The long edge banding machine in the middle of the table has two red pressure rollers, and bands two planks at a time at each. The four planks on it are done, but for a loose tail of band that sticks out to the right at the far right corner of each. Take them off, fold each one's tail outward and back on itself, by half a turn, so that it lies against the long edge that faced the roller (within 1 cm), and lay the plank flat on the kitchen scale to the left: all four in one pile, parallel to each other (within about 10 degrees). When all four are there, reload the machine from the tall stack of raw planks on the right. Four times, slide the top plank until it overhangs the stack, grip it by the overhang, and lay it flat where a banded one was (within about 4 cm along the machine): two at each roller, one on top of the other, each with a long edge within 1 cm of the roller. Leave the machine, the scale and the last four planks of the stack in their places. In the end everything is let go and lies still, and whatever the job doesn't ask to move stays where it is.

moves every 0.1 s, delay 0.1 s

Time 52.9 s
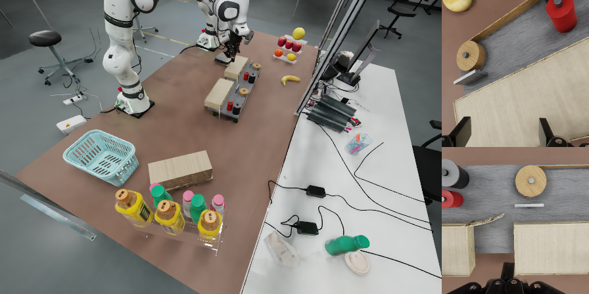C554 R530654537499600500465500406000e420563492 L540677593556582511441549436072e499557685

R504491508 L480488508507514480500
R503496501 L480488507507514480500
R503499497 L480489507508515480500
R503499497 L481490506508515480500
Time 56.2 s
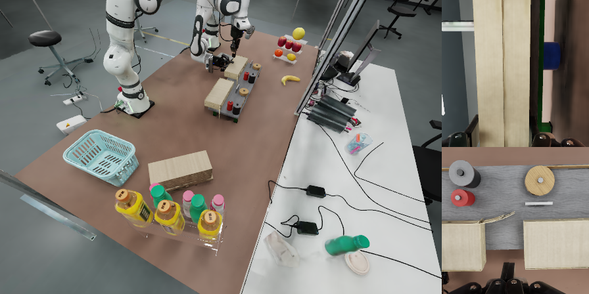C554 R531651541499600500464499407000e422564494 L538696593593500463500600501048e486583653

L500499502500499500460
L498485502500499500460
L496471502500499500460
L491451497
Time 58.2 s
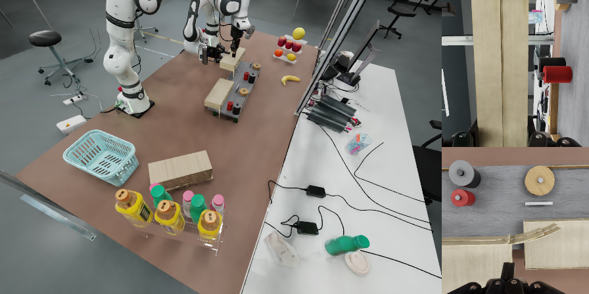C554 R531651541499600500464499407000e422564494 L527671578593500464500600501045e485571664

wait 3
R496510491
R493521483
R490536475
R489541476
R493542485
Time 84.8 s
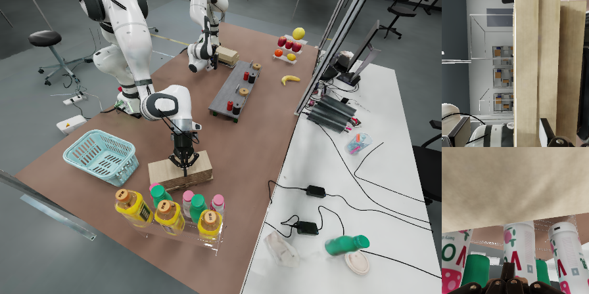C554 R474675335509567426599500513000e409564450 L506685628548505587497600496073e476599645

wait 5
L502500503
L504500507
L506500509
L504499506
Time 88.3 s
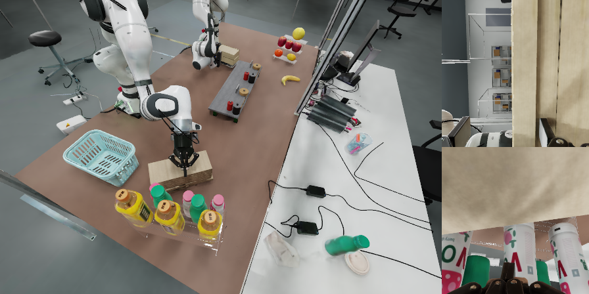C554 R474677335509567426599500513000e409565449 L511685637548505587497600496073e478591648

R503526497 L491467487
R502521498 L497450496
R501515498 L500441499
R499506505 L500437501
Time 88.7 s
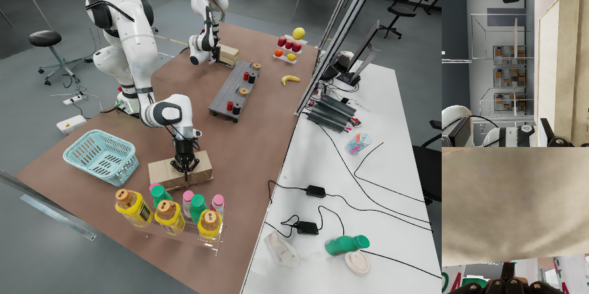C554 R474686335509567426599500513000e413569446 L509670633548505587497600496073e478587651

R496503511 L499439501
R495500516 L502442502500499499500
R494499516 L506444504500498499500
R494501516 L519456511500493500500
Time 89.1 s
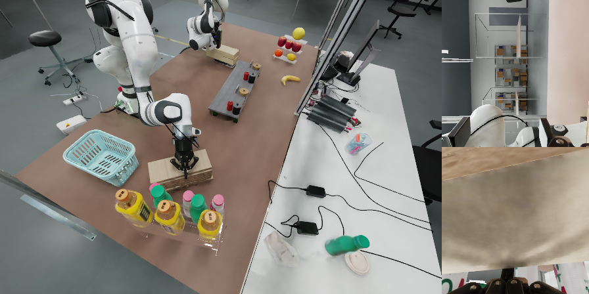C554 R473687339510567426599500513000e413568448 L509644633547505588498600495073e480575660

R493502516 L529468516500488501500
R496502510 L543486525501483500500
R498502504 L549496528500480500500
L549501530500480500500
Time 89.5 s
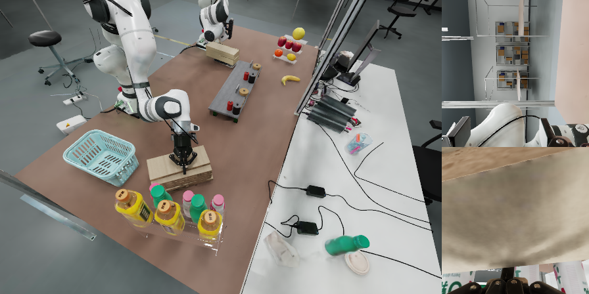C554 R471687344510567426599500513000e411565450 L523633641530504595499600496073e489569665

L550501529499480500500
L549500529500480500500
L549502528500480501500
L549502526500480501500
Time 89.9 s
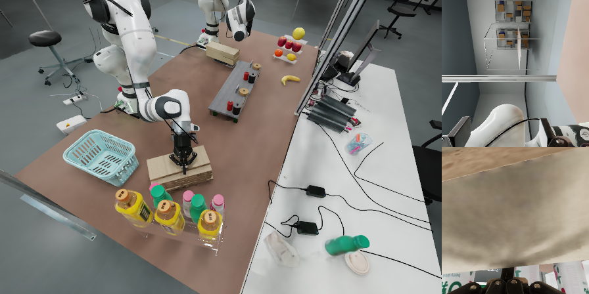C554 R471687344510567426599500513000e411565450 L545632654501505600500600495073e501569666

L549502524499480500500
L538500518499484499500
L528500513500488500500
L511500502501495500500
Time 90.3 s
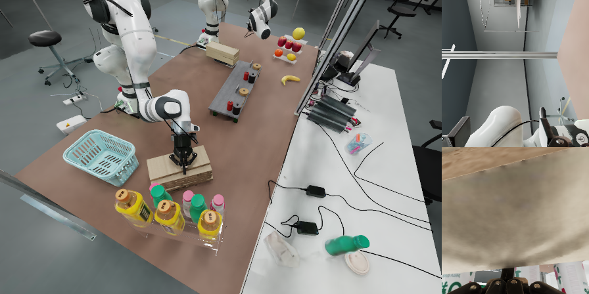C554 R471687344510567426599500513000e411565450 L564633665475506597502600495073e513573664

L502500497
L498500496
L499499498
hold
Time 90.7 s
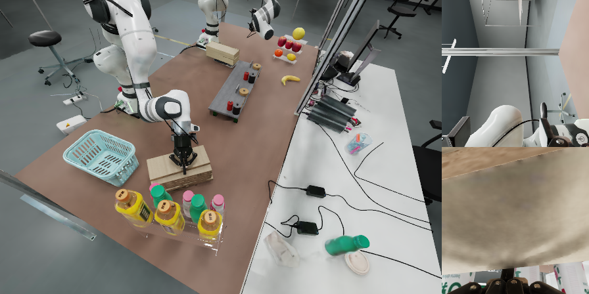C554 R472687344509567426599500513000e411565450 L565633665472505596502600496073e515575663

hold
L499500498
L499500498
hold
hold
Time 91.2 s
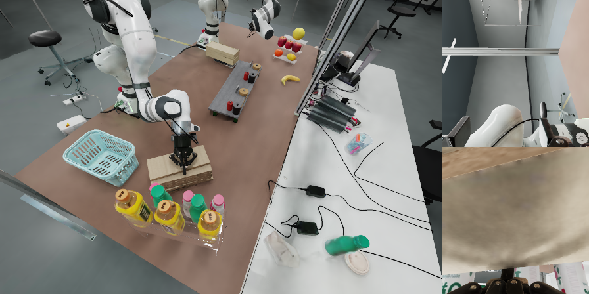C554 R471687344509567426599500513000e411565450 L565633665472505596502600496073e515575663

hold
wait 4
R500490500499498503540
R500480500497496505540
R497479506493494508540
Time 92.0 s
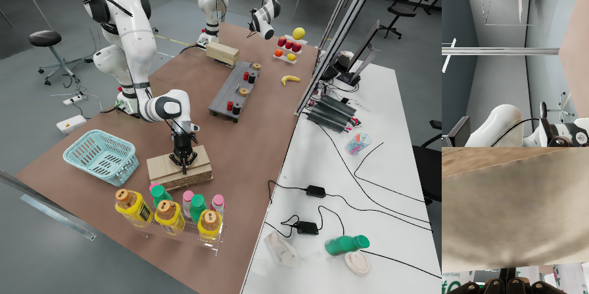C554 R472686344509567426599503515007e411565451 L565633665472505596502600496073e515575663

R493486512491491511537
R489493523487487516528
R487489527484483519520
R483488534481481522511
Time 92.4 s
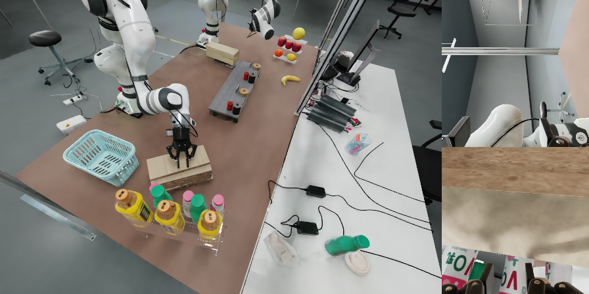C554 R469681351510558419592526530041e407560457 L565633665472505596502600496073e515575663

R483489535481480523500
R484489534480479523500
R485489534481479522500
R485489532482481521500
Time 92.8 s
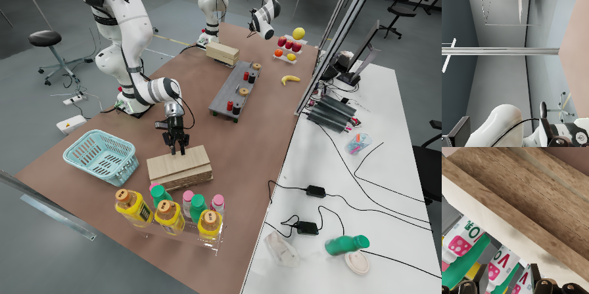C554 R462679366519540410564564542048e400555465 L565633665472505596502600496073e515575663

R487489531483482520500
R492498521484485518500
R495506512484488516500
R500518505481491517500
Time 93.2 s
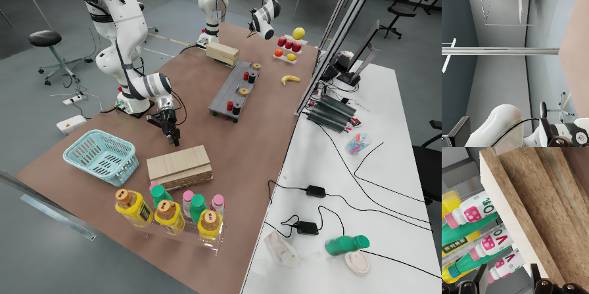C554 R456678377530527409531588536048e396554469 L565633665472505596502600496073e515575663

R503525504479491518500
R505522501482493514500
R505514496487495510500
R509502485492497506500
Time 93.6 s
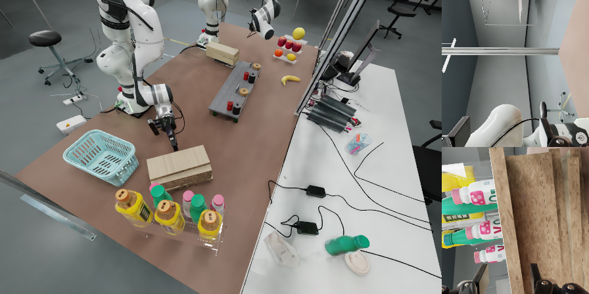C554 R456688378536512407504599514048e415562464 L565633665472505596502600496073e515575663

R512498478495498504500
R514496475497499502500
R512497477498499502500
R508497488
